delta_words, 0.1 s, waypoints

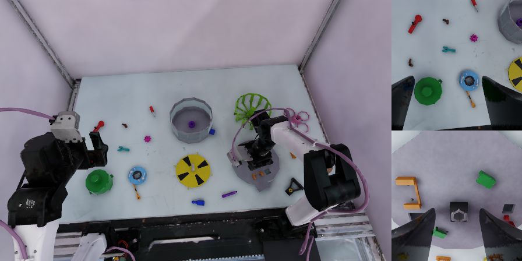R 224 883 364, -24 97 -10, -39 0 92, 52. L -317 624 300, 0 51 86, 100 0 0, 84. Camera 923, -1 87 49, 100 1 0

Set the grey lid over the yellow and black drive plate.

R near 1 cw 1 close 1 L right 0 tipaway 0
